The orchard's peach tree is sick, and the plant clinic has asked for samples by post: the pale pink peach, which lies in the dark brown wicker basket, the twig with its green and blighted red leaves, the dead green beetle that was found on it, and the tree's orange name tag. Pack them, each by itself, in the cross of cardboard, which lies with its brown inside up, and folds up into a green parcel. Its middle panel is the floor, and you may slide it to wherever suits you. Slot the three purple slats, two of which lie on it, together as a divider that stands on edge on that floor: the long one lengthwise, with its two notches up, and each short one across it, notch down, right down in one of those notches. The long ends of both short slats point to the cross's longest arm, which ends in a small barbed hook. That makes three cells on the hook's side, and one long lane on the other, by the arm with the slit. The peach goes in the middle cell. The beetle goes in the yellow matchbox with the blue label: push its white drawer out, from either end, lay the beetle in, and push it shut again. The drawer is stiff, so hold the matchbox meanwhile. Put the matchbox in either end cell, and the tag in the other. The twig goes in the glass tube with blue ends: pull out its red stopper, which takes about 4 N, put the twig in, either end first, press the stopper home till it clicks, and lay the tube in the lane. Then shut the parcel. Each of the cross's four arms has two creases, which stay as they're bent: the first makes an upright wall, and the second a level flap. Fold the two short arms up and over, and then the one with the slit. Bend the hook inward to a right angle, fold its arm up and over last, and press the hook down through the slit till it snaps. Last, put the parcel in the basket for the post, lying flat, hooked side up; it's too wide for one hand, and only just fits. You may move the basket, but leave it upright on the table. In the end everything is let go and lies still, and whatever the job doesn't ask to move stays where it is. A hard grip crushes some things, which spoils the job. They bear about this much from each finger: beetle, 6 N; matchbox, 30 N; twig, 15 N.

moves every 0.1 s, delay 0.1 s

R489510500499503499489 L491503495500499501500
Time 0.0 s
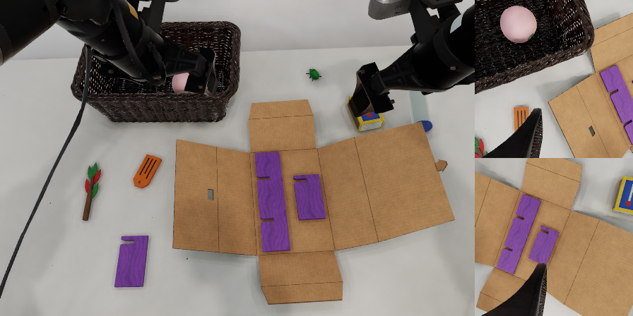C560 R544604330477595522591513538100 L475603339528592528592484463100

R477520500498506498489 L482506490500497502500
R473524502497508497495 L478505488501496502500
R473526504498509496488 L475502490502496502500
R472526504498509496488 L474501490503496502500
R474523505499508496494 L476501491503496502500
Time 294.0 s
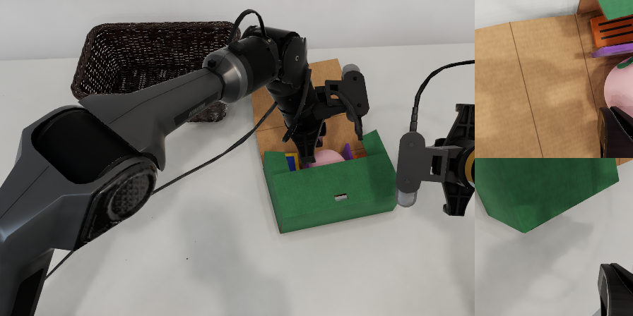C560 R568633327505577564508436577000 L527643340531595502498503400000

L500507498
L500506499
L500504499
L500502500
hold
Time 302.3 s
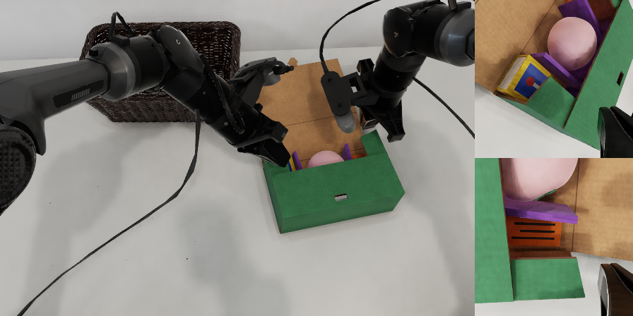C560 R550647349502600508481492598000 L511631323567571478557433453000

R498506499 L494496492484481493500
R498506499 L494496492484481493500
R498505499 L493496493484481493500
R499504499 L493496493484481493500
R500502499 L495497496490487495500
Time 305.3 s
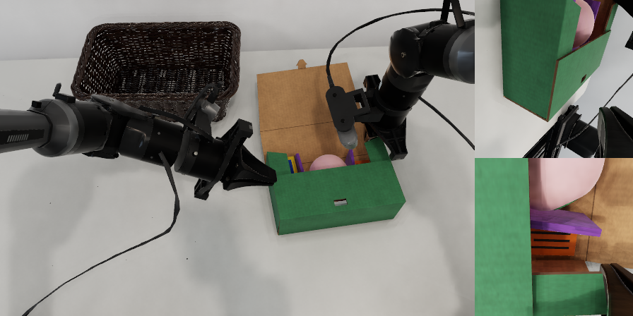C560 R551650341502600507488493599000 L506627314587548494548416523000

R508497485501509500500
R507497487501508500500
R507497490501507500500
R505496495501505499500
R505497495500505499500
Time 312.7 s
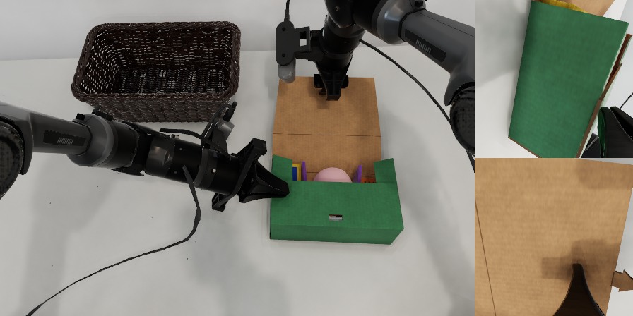C560 R533642371504597526507474596045 L511638314589546495546414523000

R502499504 L499506498
R502499502 L499506498
L499506498
L499506498
L499506498
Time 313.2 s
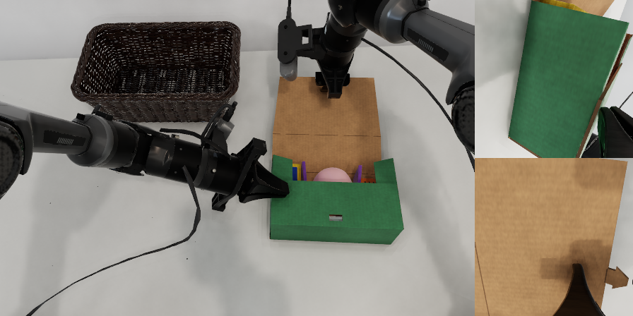C560 R534642372504596527507473596045 L511638314589546495546414523000

L499506498
L499506498
L499506498
L499506498
R500500499501500500494 L499506498
R500500499501500500494 L499506498
R500500500501500500488 L499506498
R500498500501500500488 L499506498
R500497500500500500488 L499506498
R500498499500500500488 L499506498
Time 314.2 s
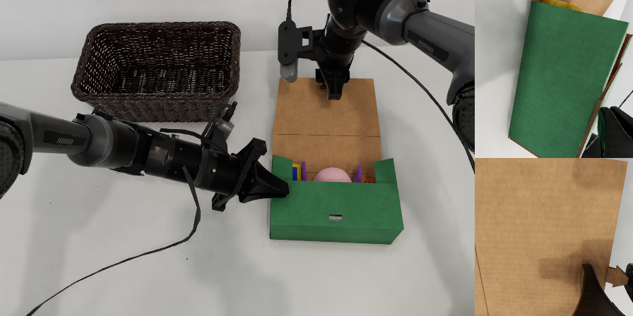C560 R534643373503596528507472596028 L511638314589546495546414523000

R500500499499500499488 L499506498
R500501498499500499489 L499506498
R500502498499500499491 L499506498
R499502499499500500493 L499506498
R499502499499500500495 L499506498
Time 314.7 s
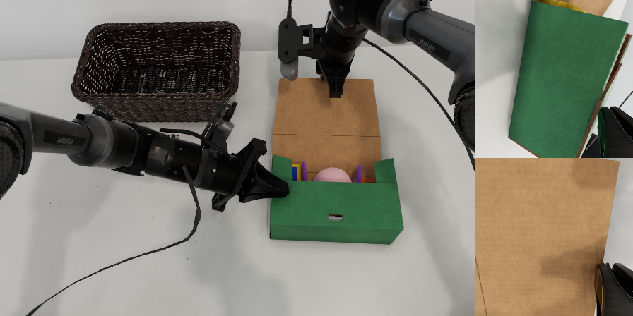C560 R534642373504596529506471596005 L511638314589546495546414523000

L499506498
L499506498
L499506498
L499506498
R499500501500500500504 L499506498
L499506498
L499506498
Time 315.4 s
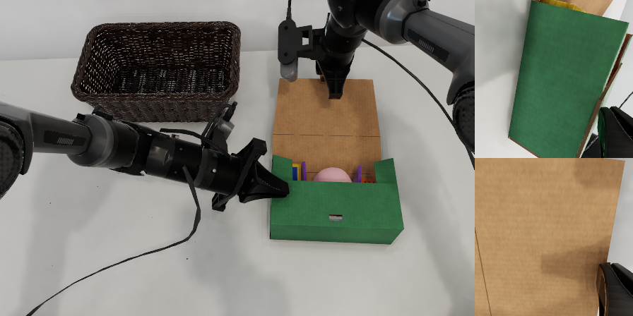C560 R534642372504596527506472596003 L511638314589546495546414523000

L499506498
L499506498
L499506498
L499506498
L499506498
L499506498
L499506498
L499506498
L499506498
L499506498
R500494499508500500500 L499506498
R500489497515500500500 L499506498
R500486496520500499500 L499506498
R500484496521500499500 L498506498
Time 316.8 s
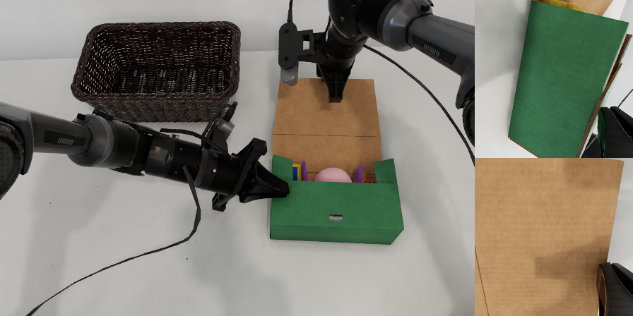C560 R534641372504593536507464593003 L511638314589546495546414523000

R500485495522500499500 L498506498
R500485495522500499500 L498506498
R500485494522500499500 L498506498
R501486494522500499500 L498506498
R501485494522500499500 L498506498
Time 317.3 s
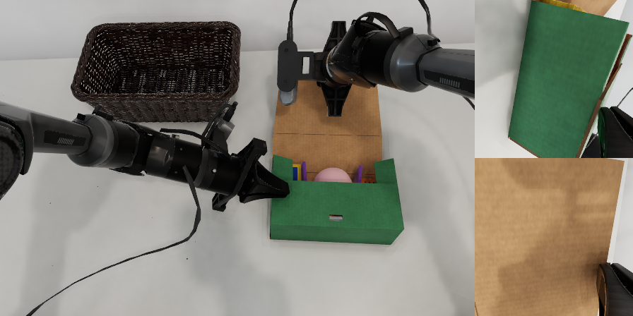C560 R534637370507579561506438578003 L512638314589546495546414523000

R502485493522500499500 L498506498
R502488496515500499500 L498506498
R501491498509499500500 L499505498
R501492499504499500500 L499505498
R502492499 L499505498
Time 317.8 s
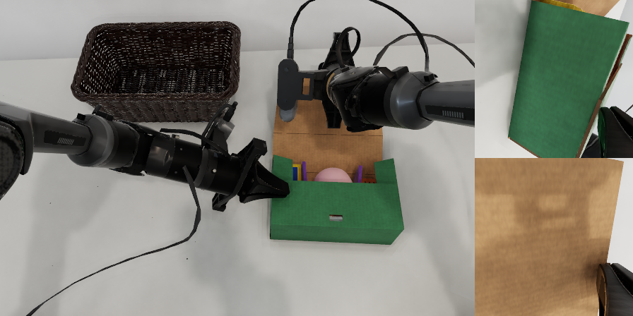C560 R534635369507564576505424564003 L512638314589546495546414523000

R502492499 L499505498
R502493499 L499505498
R501494499 L499505498
R501495500 L499505498
R501497501 L499505498
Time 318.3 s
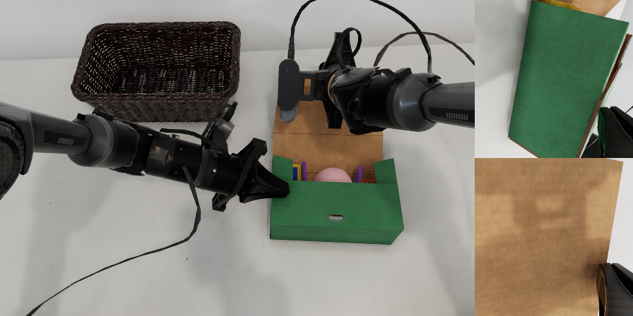C560 R534634368506564577505423563003 L512638314589546495546414523000

R500498501 L499505498
R500498501 L499505498
L499505498
R501498501 L499505498
R500498501 L499505498
L499505498
L499505498
L499505498
R501499501500501500528 L499506498
R500499501500501500528 L499507498
R501501500500501500517 L499507498
R501506498 L498507498
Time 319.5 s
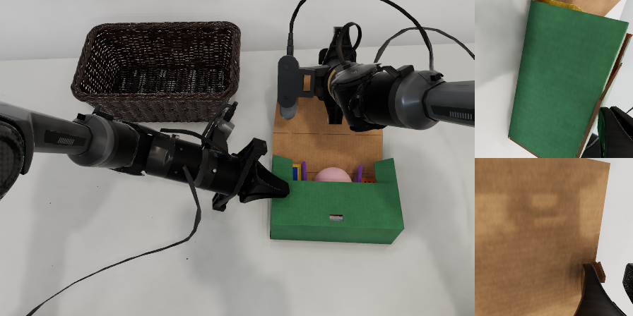C560 R534632369506562578504421562029 L512638314589546495546414523000

R501507497 L498507498
R501507497 L498507498
R501509496492498504514 L498507498
R500512494485495508514 L498507498
R498511494481491511519 L498507498
